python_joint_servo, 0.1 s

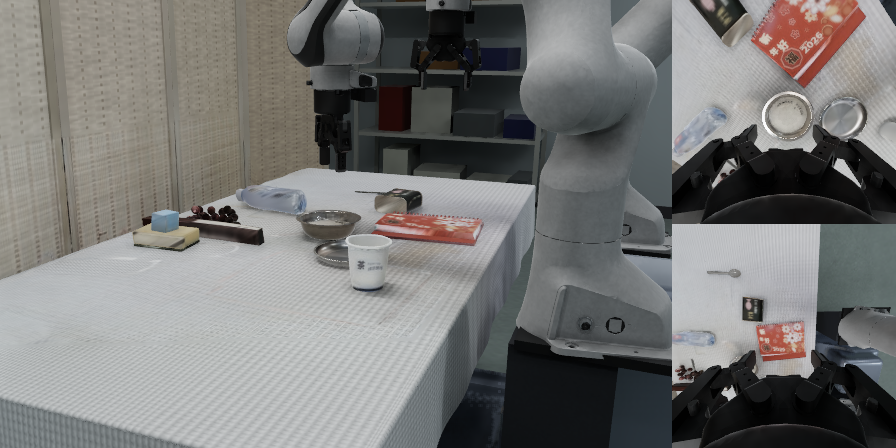R joints 0 -41 -1 -155 0 113 45, 325 -257 299, -1 0 -100, -100 1 1, 85. L joints -18 21 -16 -113 7 133 52, 509 -81 146, -1 0 -100, -71 71 0, 85. Camera -55 1204 399, 38 -89 -26, -92 -40 0
right.servo_j([-0.007, -0.718, -0.017, -2.698, -0.007, 1.968, 0.779])
right.gripper.move(0.085)
left.servo_j([-0.313, 0.368, -0.276, -1.980, 0.128, 2.325, 0.912])
left.gripper.move(0.085)

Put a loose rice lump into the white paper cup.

left.servo_j([-0.313, 0.369, -0.276, -1.979, 0.128, 2.325, 0.912])
